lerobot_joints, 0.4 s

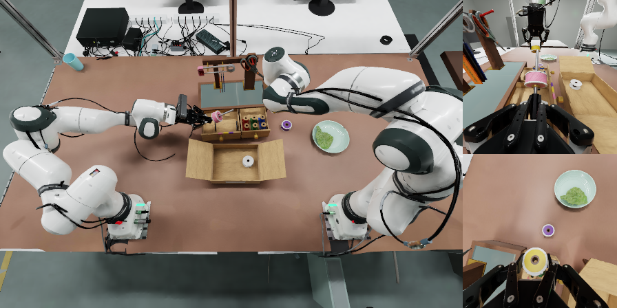R joints 58 14 -21 -115 -9 124 117, 480 -203 178, 8 -21 -97, -96 -27 -2, 57. L joints 54 79 -65 -140 62 178 40, 432 134 128, 7 -90 -43, -100 -7 0, 17. Camera -110 8 1027, 37 1 -93, 0 -100 -1
{"right_j1.pos": 57.9, "right_j2.pos": 13.9, "right_j3.pos": -20.9, "right_j4.pos": -114.8, "right_j5.pos": -8.6, "right_j6.pos": 124.0, "right_j7.pos": 117.2, "right_grip.pos": 65, "left_j1.pos": 54.2, "left_j2.pos": 79.3, "left_j3.pos": -64.5, "left_j4.pos": -139.6, "left_j5.pos": 62.4, "left_j6.pos": 177.9, "left_j7.pos": 39.5, "left_grip.pos": 20}

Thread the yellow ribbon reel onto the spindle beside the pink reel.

{"right_j1.pos": 57.7, "right_j2.pos": 6.6, "right_j3.pos": -18.5, "right_j4.pos": -117.1, "right_j5.pos": 6.4, "right_j6.pos": 125.0, "right_j7.pos": 117.0, "right_grip.pos": 19, "left_j1.pos": 54.2, "left_j2.pos": 79.3, "left_j3.pos": -64.5, "left_j4.pos": -139.6, "left_j5.pos": 62.4, "left_j6.pos": 177.9, "left_j7.pos": 39.5, "left_grip.pos": 0}
